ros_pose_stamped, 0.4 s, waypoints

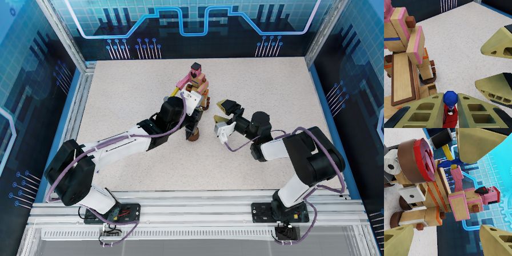R 348 -90 157, 64 76 -7, 22 -10 97, 64. L 335 -11 192, 69 -56 -46, -63 -78 1, 12. Camera -165 -2 933, 49 1 -87, -1 -100 -2
right_pose: {position: {x: 0.3480, y: -0.0905, z: 0.1575}, orientation: {x: 0.332, y: 0.651, z: 0.665, w: 0.156}}
right_gripper: {position: 0.0644}
left_pose: {position: {x: 0.3354, y: -0.0111, z: 0.1919}, orientation: {x: 0.807, y: -0.282, z: 0.488, w: 0.177}}
left_gripper: {position: 0.0123}

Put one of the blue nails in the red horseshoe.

right_pose: {position: {x: 0.3480, y: -0.0905, z: 0.1574}, orientation: {x: 0.332, y: 0.651, z: 0.665, w: 0.155}}
right_gripper: {position: 0.0642}
left_pose: {position: {x: 0.3337, y: -0.0110, z: 0.1880}, orientation: {x: 0.807, y: -0.286, z: 0.485, w: 0.177}}
left_gripper: {position: 0.0087}
